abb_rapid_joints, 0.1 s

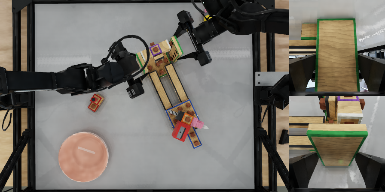R joints -46 105 50 -9 -51 122, 163 -115 68, -33 74 -58, 91 41 0, 63. L joints 10 110 47 25 -13 -9, 110 4 66, 34 -74 -57, 91 41 1, 63. Camera -5 -6 716, 1 1 -100, -1 -100 -1
T_ROB_R: MoveAbsJ [-45.8,104.5,49.5,-8.8,-50.9,121.6], vmax, fine, tool0;
T_ROB_R: g_MoveTo 63.2;
T_ROB_L: MoveAbsJ [9.7,109.8,47.4,25.3,-12.9,-8.7], vmax, fine, tool0;
T_ROB_L: g_MoveTo 63.3;

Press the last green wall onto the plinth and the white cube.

T_ROB_R: MoveAbsJ [-45.5,104.5,49.3,-7.9,-50.7,122.3], vmax, fine, tool0;
T_ROB_R: g_MoveTo 22.9;
T_ROB_L: g_MoveTo 22.4;
